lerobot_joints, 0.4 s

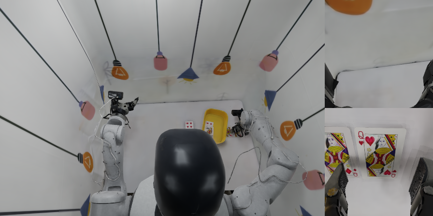R joints -16 -36 -2 -58 0 6 62, 446 -454 15, 2 0 -100, 0 -100 0, 86. L joints 72 -83 -93 -118 76 -5 -53, 556 246 339, 95 -14 -26, -14 -99 2, 120. Camera 15 35 1258, 45 1 -89, -2 -100 -2
{"right_j1.pos": -16.0, "right_j2.pos": -35.6, "right_j3.pos": -2.2, "right_j4.pos": -58.3, "right_j5.pos": 0.2, "right_j6.pos": 5.8, "right_j7.pos": 62.5, "right_grip.pos": 71, "left_j1.pos": 71.9, "left_j2.pos": -83.1, "left_j3.pos": -93.2, "left_j4.pos": -118.3, "left_j5.pos": 75.5, "left_j6.pos": -4.7, "left_j7.pos": -53.5, "left_grip.pos": 100}

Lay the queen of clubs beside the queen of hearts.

{"right_j1.pos": -12.7, "right_j2.pos": -32.4, "right_j3.pos": -1.7, "right_j4.pos": -63.6, "right_j5.pos": -0.4, "right_j6.pos": 7.8, "right_j7.pos": 66.1, "right_grip.pos": 72, "left_j1.pos": 71.9, "left_j2.pos": -83.1, "left_j3.pos": -93.2, "left_j4.pos": -118.3, "left_j5.pos": 75.5, "left_j6.pos": -4.7, "left_j7.pos": -53.5, "left_grip.pos": 100}
